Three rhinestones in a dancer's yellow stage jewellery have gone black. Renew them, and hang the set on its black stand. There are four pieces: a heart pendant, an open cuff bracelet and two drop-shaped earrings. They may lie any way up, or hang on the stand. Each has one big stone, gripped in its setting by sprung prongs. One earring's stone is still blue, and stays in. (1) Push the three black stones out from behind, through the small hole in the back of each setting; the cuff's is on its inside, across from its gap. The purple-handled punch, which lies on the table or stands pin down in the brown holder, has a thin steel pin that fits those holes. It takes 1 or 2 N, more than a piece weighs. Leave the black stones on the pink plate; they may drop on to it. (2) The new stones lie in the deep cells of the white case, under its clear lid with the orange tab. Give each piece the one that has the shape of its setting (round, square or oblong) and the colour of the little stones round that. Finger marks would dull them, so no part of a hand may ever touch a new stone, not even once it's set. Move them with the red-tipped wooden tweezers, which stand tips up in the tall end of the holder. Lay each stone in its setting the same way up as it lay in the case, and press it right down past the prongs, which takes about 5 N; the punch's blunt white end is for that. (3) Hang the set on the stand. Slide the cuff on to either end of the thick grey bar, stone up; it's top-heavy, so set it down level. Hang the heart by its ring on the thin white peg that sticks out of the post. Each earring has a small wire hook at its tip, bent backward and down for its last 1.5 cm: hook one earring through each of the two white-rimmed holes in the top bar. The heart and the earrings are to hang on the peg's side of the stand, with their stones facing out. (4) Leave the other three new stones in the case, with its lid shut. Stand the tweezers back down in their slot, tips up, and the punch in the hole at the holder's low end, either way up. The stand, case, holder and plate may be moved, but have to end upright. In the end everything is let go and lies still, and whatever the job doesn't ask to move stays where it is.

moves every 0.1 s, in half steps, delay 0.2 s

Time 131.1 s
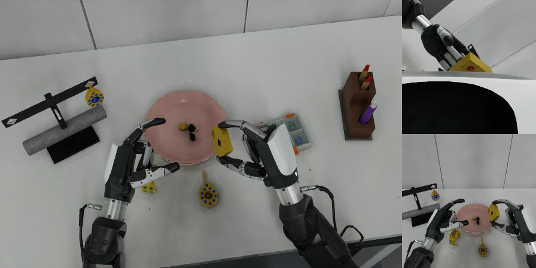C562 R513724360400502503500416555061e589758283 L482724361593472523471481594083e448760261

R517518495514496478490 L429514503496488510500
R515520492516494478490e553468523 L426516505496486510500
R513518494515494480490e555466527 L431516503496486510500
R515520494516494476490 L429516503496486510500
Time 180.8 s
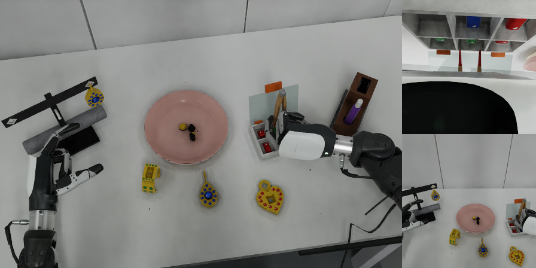C562 R548758395478554581404504471025e611728313 L443730363588489547452479585086e431756255

R498502502
R497506504500502502500
R498510502
R500514500
R500514500
R500516500
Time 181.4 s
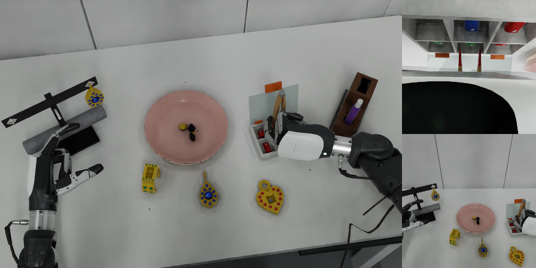C562 R548760395478554581404503472026e610729313 L443730363588489547452479585086e431756255

R500512500
R498512500
R498512502
R498510500
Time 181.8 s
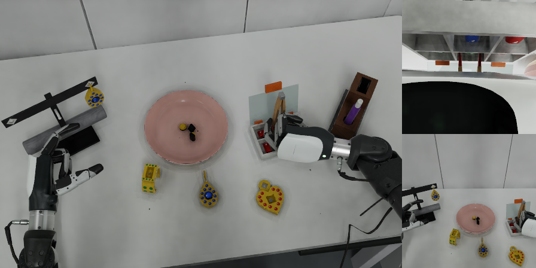C562 R548762395478554581404503472026e608730313 L443730363588489547452479585086e431756255

R500506500
hold
hold
hold
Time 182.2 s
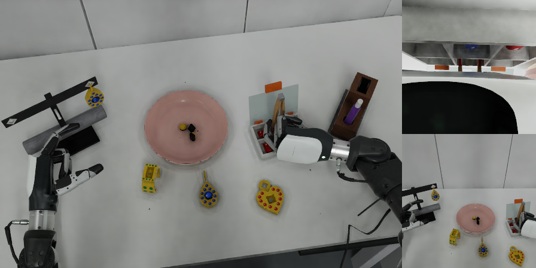C562 R548764395478554581404503472026e607731314 L443730363588489547452479585086e431756255

hold
R498500500500498500482
R500500500500500500482
R500498502500500500493
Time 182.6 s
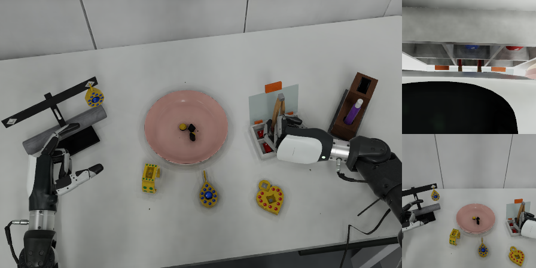C562 R548764395478554581404503472022e607731314 L443730363588489547452479585086e431756255

hold
hold
hold
R500498502500500500507
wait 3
R500488500
R500476500
R500468500
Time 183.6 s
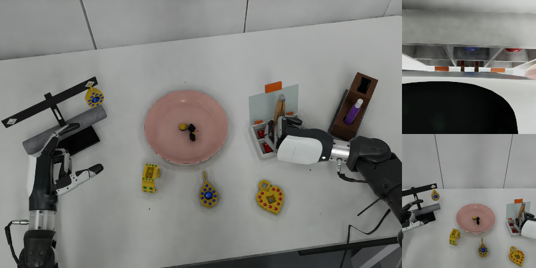C562 R548764395477554581404502471019e608730314 L443730363588489547452479585086e431756255

R504466503
R496464499500502502500
R486460496500504502500
R464466484501506504500
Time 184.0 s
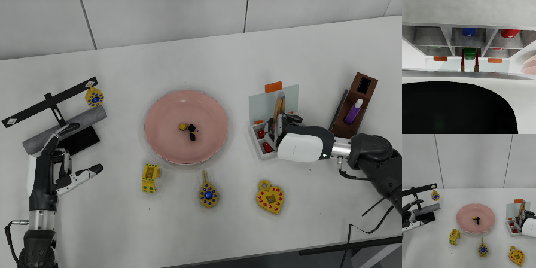C562 R547758395477555581404502472019e610729313 L443730363588489547452479585086e431756255

R444476473501508506500
R442488469499506504500
R437494466499504504500
R430492467501504504500
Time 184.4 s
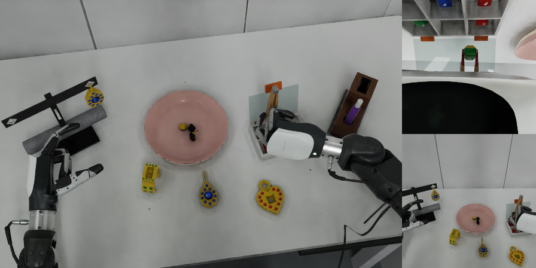C562 R539752392481553583402500478019e612729311 L443730363588489547452479585086e431756255

R425492464499504504500
R445494473
R445492473500502502500e477526494
R439492474502506502500e469530493
